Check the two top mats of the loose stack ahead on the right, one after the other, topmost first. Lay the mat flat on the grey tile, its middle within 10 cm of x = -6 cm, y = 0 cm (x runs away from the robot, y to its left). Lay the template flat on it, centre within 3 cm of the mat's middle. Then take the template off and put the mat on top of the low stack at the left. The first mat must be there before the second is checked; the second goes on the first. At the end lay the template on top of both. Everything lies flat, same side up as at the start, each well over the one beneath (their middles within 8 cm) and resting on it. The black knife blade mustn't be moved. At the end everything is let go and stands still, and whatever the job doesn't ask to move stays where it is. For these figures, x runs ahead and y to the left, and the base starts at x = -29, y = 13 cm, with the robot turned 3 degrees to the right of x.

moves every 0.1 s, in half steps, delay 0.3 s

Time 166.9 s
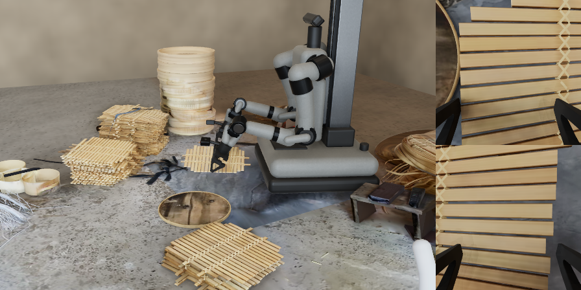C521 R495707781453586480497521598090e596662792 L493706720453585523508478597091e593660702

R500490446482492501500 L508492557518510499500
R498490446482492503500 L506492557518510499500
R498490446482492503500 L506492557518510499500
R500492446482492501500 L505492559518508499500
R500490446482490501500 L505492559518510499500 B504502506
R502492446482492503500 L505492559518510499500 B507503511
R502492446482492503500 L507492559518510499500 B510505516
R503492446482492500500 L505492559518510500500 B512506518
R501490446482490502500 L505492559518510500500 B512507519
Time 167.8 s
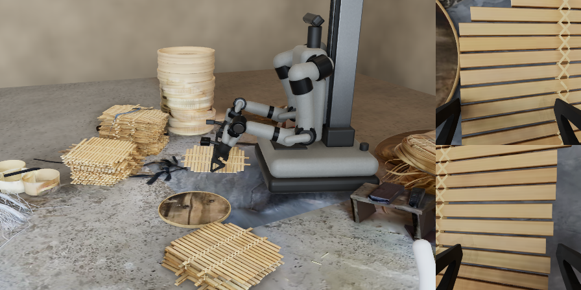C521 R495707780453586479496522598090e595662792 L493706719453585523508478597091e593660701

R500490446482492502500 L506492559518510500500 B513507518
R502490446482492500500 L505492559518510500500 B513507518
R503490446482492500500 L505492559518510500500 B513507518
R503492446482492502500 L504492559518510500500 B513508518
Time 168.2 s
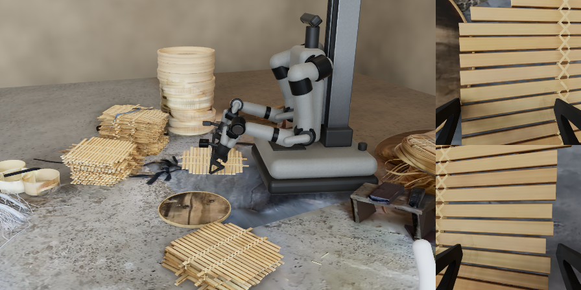C521 R491707775454586478493522597090e591662790 L491706713453585522504478597091e592660699

R506492446482490501500 L504492559518510501500 B513508518
R506492446482490499500 L503492559518510501500 B513508519
R505492446482490499500 L503492559518510501500 B513507519
R505492446482492501500 L502492559518510501500 B513507519
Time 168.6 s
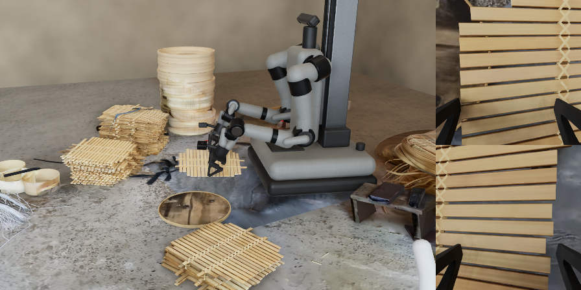C521 R487707768455586476489522597090e586662787 L489706707452585520500478597091e590660697

R508492447482492501500 L499492559518510501500 B512507518
R508492447482492499500 L501492557518510501500 B512507518
R507490446482492500500 L501492557518510502500 B513507518
R507490446482492500500 L500492559518510502500 B513507518
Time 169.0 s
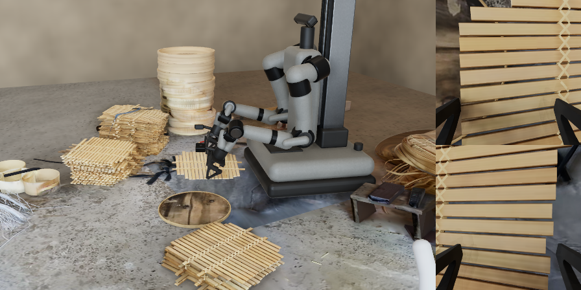C521 R483707761456586474485522596090e581662784 L488706700451585518497478597091e589660694

R508490446482492500500 L499492559518510502500 B513507518
R508490446482490500500 L499492559518510502500 B513507518
R509490447482490500500 L496492559518510502500 B513507518
R509490447482492499500 L495492559518508502500 B513507518
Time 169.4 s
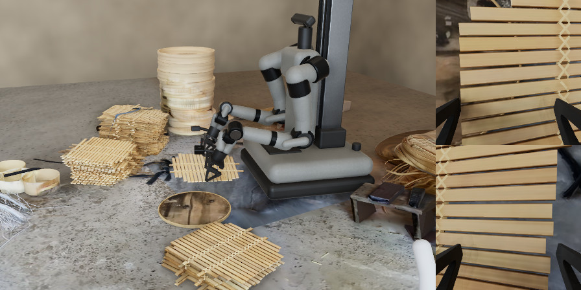C521 R479707754457586472482522596090e576662781 L486706693450585516493478597091e588660691

R510490447482492497500 L497492559518510503500 B513507519
R508490446482492499500 L496492559518510503500 B513507519
R509490446482492499500 L494492559518510503500 B513507519
R513492448482492497500 L495492559518510503500 B513507518
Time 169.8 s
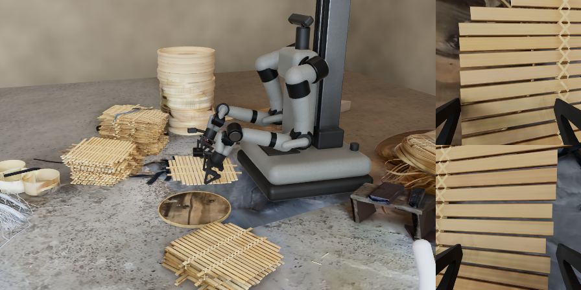C521 R476707747458586470478522595090e572662777 L485706686450585514489478597091e587660688

R512492447482492497500 L495492559518510503500 B513507518
R512490447482492498500 L494492559518510504500 B513507518
R515492448482492498500 L493492559518510504500 B513507518
R513492448482492498500 L491492558518510504500 B513507518
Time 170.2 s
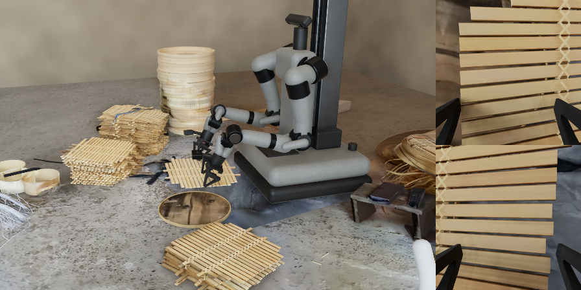C521 R472707740459586469474522594090e567662774 L485706679449585512485478596091e586660685

R514490448482492498500 L490492558518510504500 B513507518
R514490448482492496500 L490492558518510504500 B513507518
R515490448482492496500 L491492559518510504500 B513507518
R515490448482492497500 L491492558518510505500 B513507519
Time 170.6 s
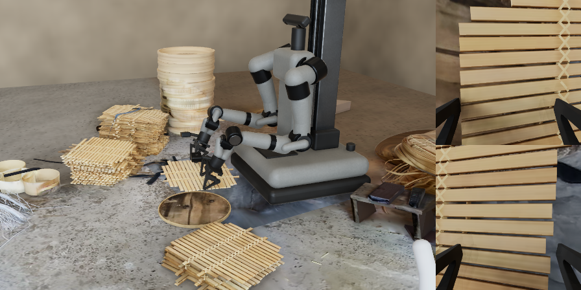C521 R469707732460586467471522593090e563662770 L484706673449585510482478596091e585660682

R518492449482492497500 L490492558517510505500 B513507519
R516490448482490497500 L489492558517510505500 B513507518
R517490449484490496500 L489492558517510505500 B513507518
R517490449483490495500 L488494558517510505500 B513507518
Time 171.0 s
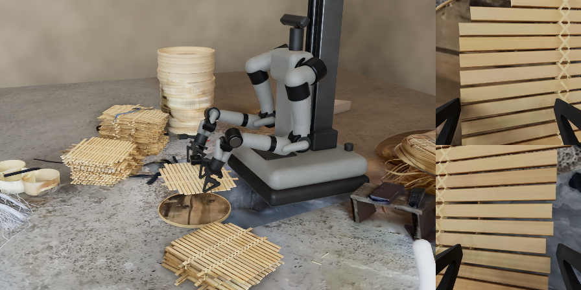C521 R467707725461586466467522592090e559662766 L484706666448585508478478595091e584660679

R520492450483492495500 L488492558517510505500 B513507518
R520494450483492494500 L487492558518510504500 B513507518
R521494450483492494500 L487494558518510504500 B513507519
R521492450483492494500 L484492557517510506500 B513507519
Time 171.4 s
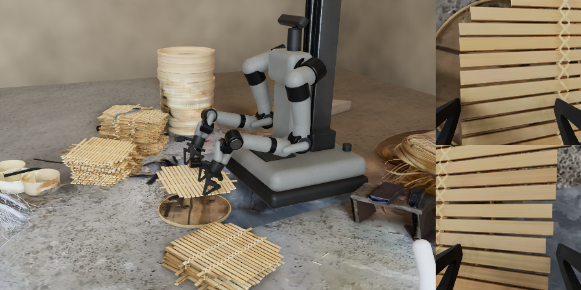C521 R465707717463586464464522591090e555662762 L484706659448585506474478594091e584660676

R522492451482492496500 L484492557517508506500 B513507519
R522494451483492494500 L483492556517508506500 B513507518
R521492450483492494500 L483492556517508506500 B513507518
R521490450484492496500 L484492557517510507500 B513507518
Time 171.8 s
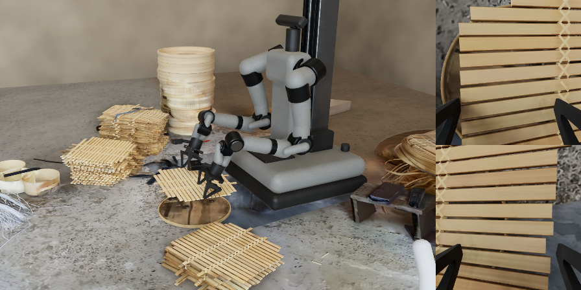C521 R463707710464586463460522589090e551662758 L484706652448585504471478593091e583660673

R524492451482492495500 L483494557517510507500 B513507518
R524492452483490493500 L483494557517510507500 B513507518
R523490451485490494500 L482494556517510507500 B513507518
R523492451482492495500 L482494556518510505500 B513507518
